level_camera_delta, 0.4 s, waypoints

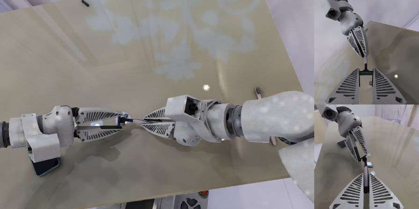R -78 511 104, -77 62 13, 22 6 97, 12. L -166 505 109, 82 52 21, -19 61 -77, 37. Camera 580, -10 95 29, 99 10 0

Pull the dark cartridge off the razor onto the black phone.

R500499501500500500488 L491491496500500500463
